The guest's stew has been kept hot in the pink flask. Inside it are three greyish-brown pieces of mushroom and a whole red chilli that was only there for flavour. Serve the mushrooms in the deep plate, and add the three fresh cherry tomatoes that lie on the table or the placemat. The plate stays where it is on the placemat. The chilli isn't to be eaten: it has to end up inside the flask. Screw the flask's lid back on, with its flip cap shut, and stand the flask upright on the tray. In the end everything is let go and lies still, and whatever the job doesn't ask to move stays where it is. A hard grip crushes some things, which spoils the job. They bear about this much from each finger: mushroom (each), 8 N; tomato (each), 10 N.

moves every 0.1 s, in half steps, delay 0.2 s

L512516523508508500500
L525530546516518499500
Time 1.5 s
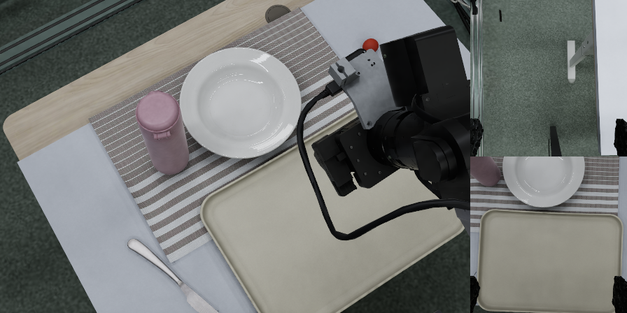C569 R534666321475589538584500555094 L419664251476587542586499551094

L533534560522522500500
L536522573532526502500
L537512581538528504500
L535508581538526504500
L536510585540528502500
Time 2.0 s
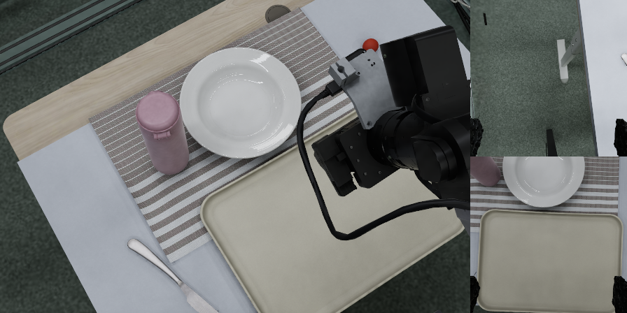C569 R534666321475589538584500555094 L424674257482586547591496542094

L535510587542528502500
L537506581541528500500
L538502585543528501500
L539500588545530501500
L540500584542528502500
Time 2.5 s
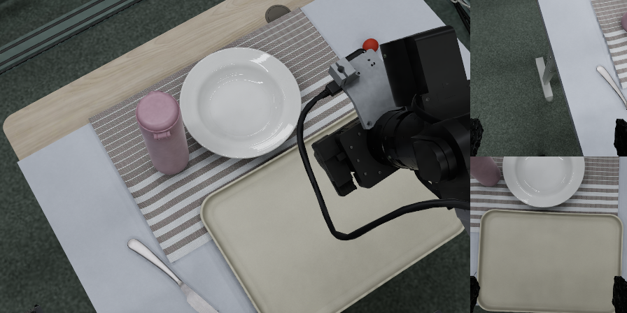C569 R534666321475589538584500555094 L430684270492579561596490526094

L540500584543530501500
L541500588545532501500
L538504585541530500500
L541512588539532500500
L543512588541532500500
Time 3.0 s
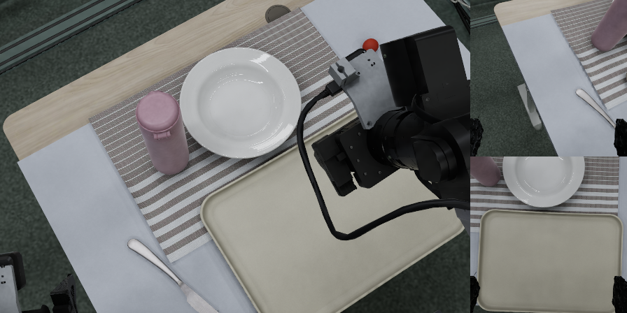C569 R534666321475589538584500555094 L437691282502567574599487509094

L541508582539532500500
L543506582541532500500
L544504584543534501500
L545504579541532500500
L546506577541534500500
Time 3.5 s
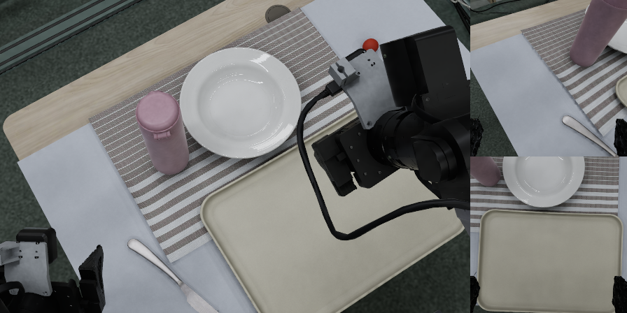C569 R534666321475589538584500555094 L443700294514557581599485493094

L547504579543534501500
L546502573540534502500
L549506571540536502500
L549504571542536502500
L547498571542534502500
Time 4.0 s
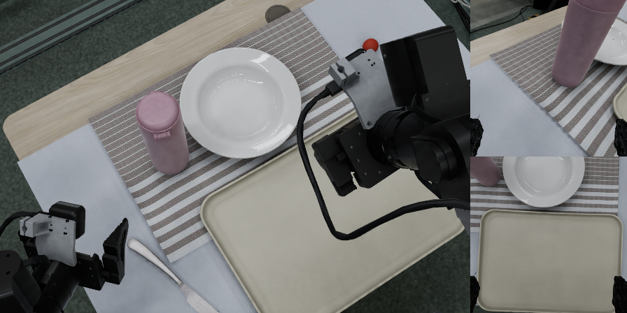C569 R534666321475589538584500555094 L450710309530542586595486473094

L545496572542532502500
L543488572544530505500
L537490567542528504500
L529484547534522503500
L525486536528518502500
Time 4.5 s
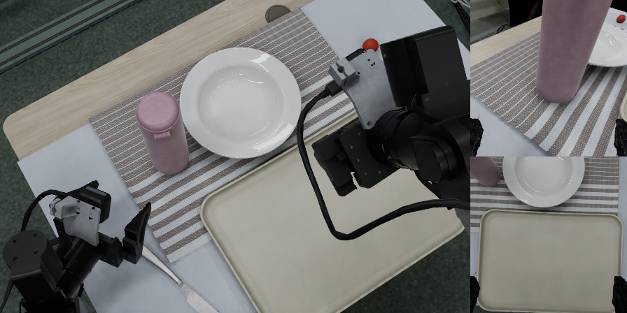C569 R534666321475589538584500555094 L456719319542531585591489459094

L523486529524514503500
L523496529520514502500
L522504525516512501500
L518502520514512501500
L517498518514510501500
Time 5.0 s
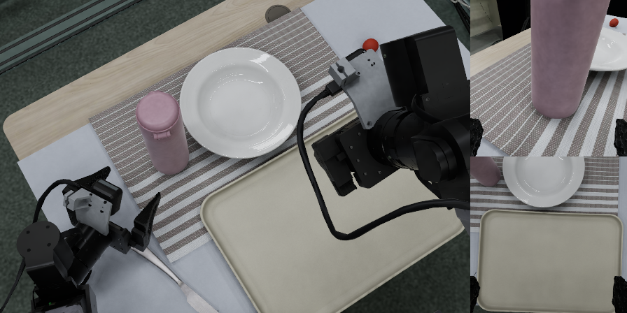C569 R534666321475589538584500555094 L460724326548523585587495452094

L517494518514510501500
L517496518512510500500
L517498518512510500500
L517498516510510500500
L516494511510510500500
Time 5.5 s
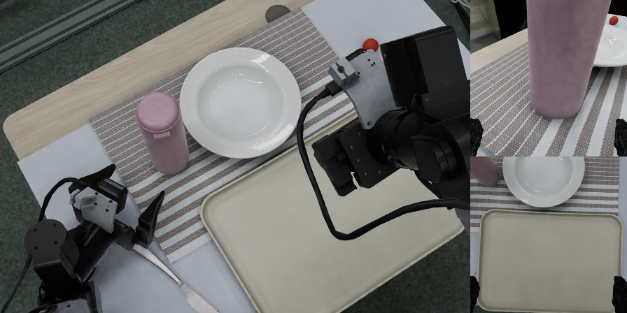C569 R534666321475589538584500555094 L461727328549521585587496451094

L514490509508510500500
L513488509508510500500
L513488509508508500500
L513490509508508500500
L513492507508508500500
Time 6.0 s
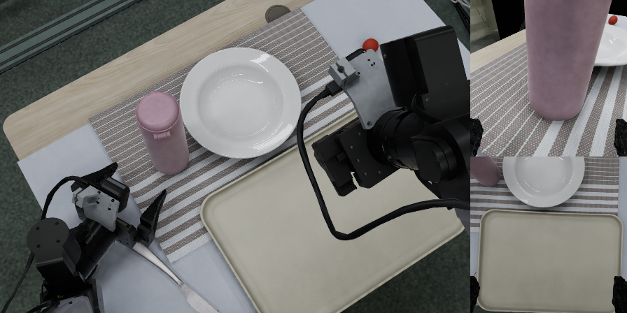C569 R534666321475589538584500555094 L461728329550520584586497450094

L511492506506508499500
L507494504504506499500
L504494501
hold
hold
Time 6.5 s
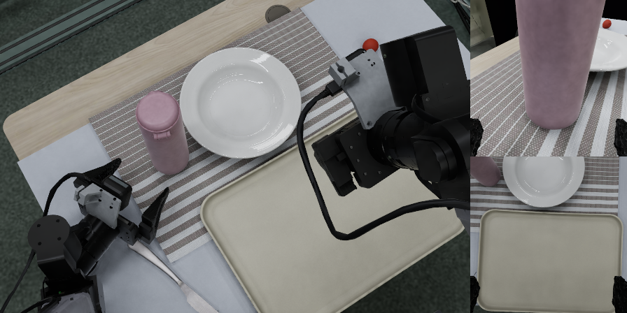C569 R534666321475589538584500555094 L463726330553517583584499446094

hold
L498504500
L498504500
L498504500
hold
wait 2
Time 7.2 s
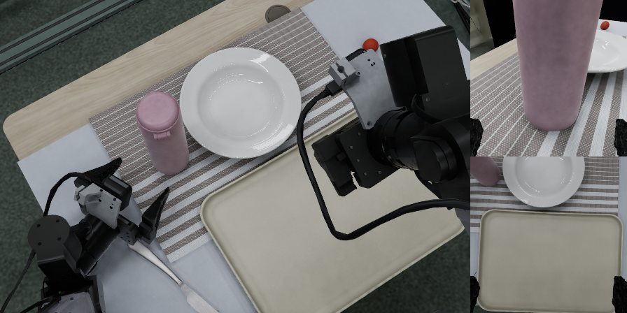C569 R534666321475589538584500555094 L463726330554517583584498446094

L513502517
L526504534
L534506546
L530508545
L517510538494492499500
L503512525494490501500
L500516520492490500500
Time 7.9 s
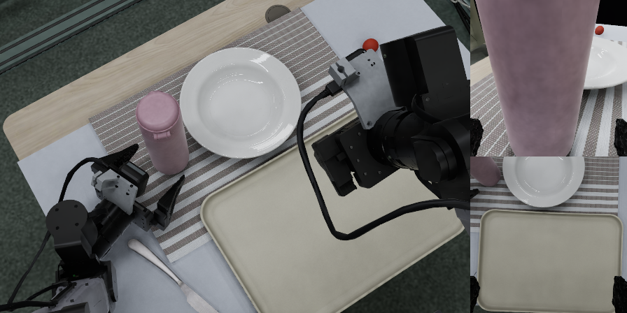C569 R534666321475589538584500555094 L470725336557514581582500443094

L500518520492490500500
L502518521490492500500
L504518521490492500500
L504516519492492500500
L502518519492492500500
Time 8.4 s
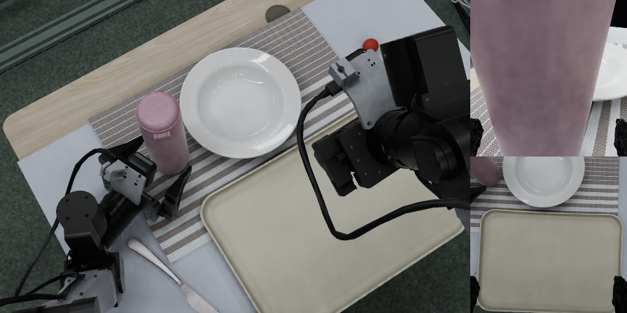C569 R534666321475589538584500555094 L472725339556514582583500444094

L503520517492494500500
L498518512492494500500
L494516509492492500500
L493514505492492500500
L493514505492494500500
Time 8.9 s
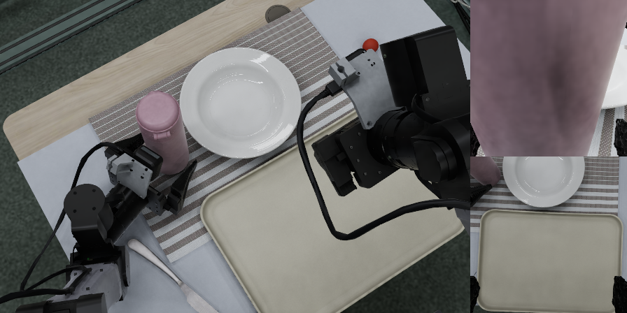C569 R534666321475589538584500555094 L474726342556514582583500444094

L495514505492494500500
L495514505492494500500
L495510505494494499500
L497506504
hold
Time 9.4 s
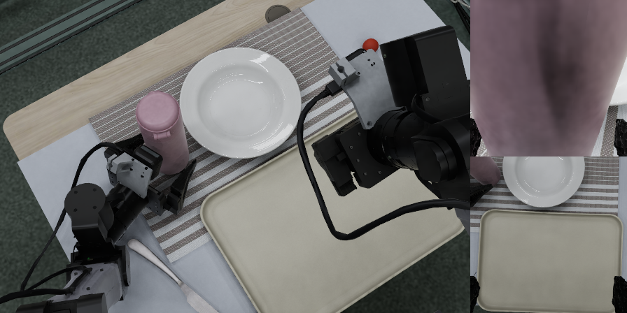C569 R534666321475589538584500555094 L473727342554516582584499445094

hold
hold
hold
hold
L500500500500502500460
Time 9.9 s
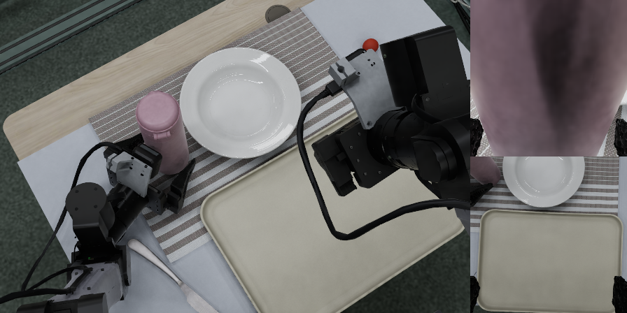C569 R534666321475589538584500555094 L473728342553517583585498447094

L500498500500502500460
L500498500500500500460
L500498498500500500460
L500498498502500500460
L500498498502500500460
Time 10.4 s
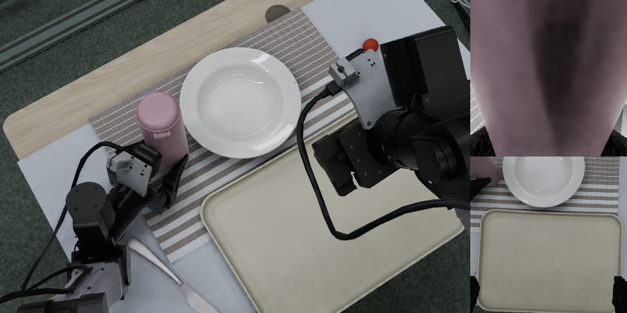C569 R534666321475589538584500555094 L473728343553517583585498447065

R482502488496506507500 L501468494503502505490
R462502476493514513500 L504440491505502507490
R466502479493514513500 L504438491505502507490
R458496473493518517500 L508428479511504515490
R457494469494524521500 L514414470522506521490
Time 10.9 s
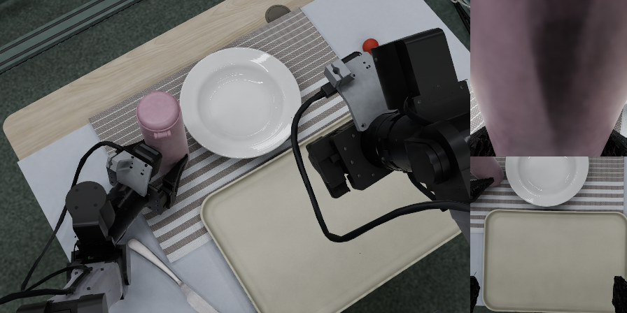C569 R531667320474590536585503553094 L473728342553519583585497447065

R447494461491526523500 L522410460533508529490
R443494458491528525500 L525406456540510537490
R444492462491532527500 L528402455547512540490
R446494465491534527500 L527398457554512544490
R466492479494528521500 L518400473550510535490
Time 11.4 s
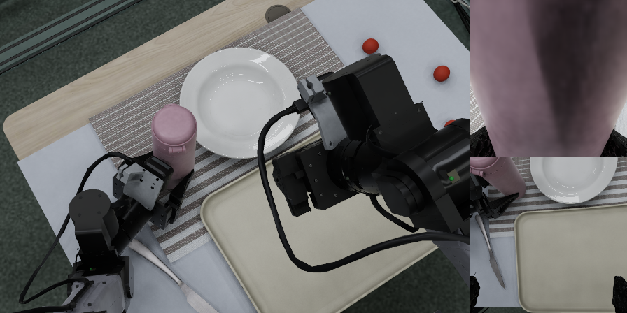C569 R521668313468589533588515544094 L476727335554525581582506443065

R469490483496528520500 L517396477551508533490
R471490484496526520500 L514392480553508531490
R466490479496522520500 L515392475551508529490
R478490485497518516500 L513392486548508524490
R484488491499516514500 L513394488547506522490
